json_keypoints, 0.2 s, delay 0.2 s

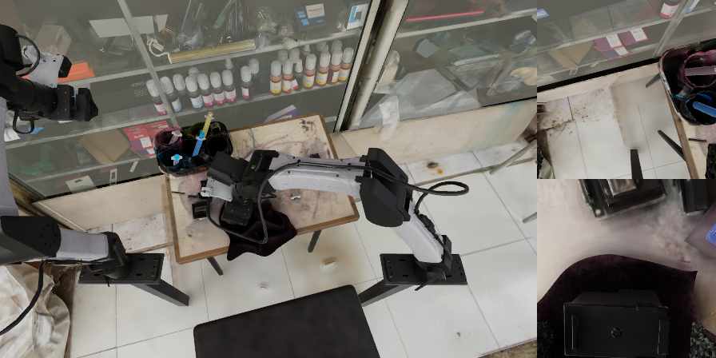R 153 104 51, 4 33 -94, 99 -14 -1, 79. L 277 442 310, 49 0 -87, -1 -100 0, 94. Camera -182 1 837, 48 1 -88, 0 -100 -1
{"right": {"points": [148.6, 64.3, 163.9, 104.2, 111.4, 51.2, 202.7, 97.4, 50.5]}, "left": {"points": [217.6, 442.0, 414.7, 275.9, 384.7, 309.9, 277.3, 498.7, 310.5]}}

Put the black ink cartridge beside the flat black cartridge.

{"right": {"points": [148.4, 64.4, 155.7, 106.0, 114.2, 43.3, 204.5, 97.6, 43.2]}, "left": {"points": [217.6, 442.0, 414.8, 275.8, 384.7, 310.0, 277.3, 498.7, 310.5]}}
